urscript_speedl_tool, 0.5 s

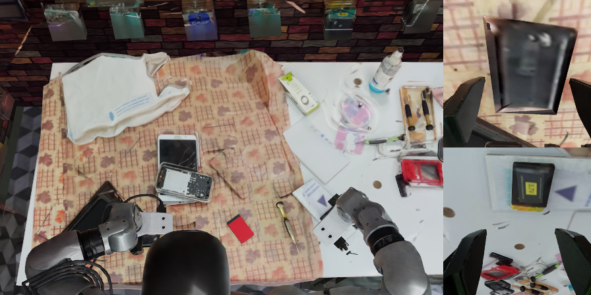R 291 926 242, 22 97 15, -63 2 77, 57. L -196 1014 213, 0 100 -1, 6 -1 -100, 76. Camera 1027, 0 92 40, 100 0 0

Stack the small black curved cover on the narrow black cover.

speedl(in_tool([0.000, 0.000, 0.000, 0.00, 0.00, 0.00]), a=5) # right
rq_move(78) # right
speedl(in_tool([0.000, -0.004, -0.006, 0.01, 0.00, 0.01]), a=5) # left
rq_move(187) # left
